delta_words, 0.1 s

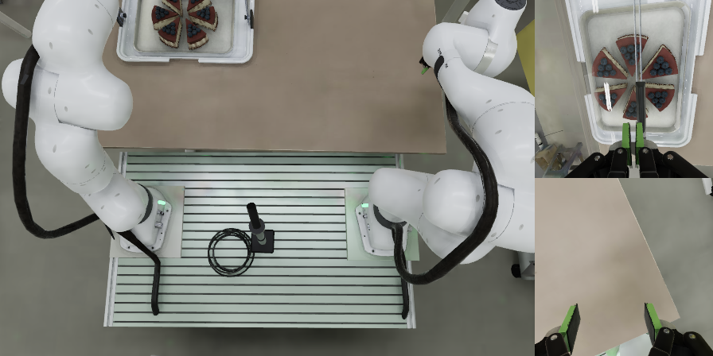R 497 1006 525, 0 100 0, 88 0 -48, 74. L -282 906 789, -1 100 8, -1 8 -100, 9. Camera 1148, 0 98 21, 100 0 0

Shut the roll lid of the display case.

R close 1 L right 3 down 1 near 3 tipaway 0 open 1
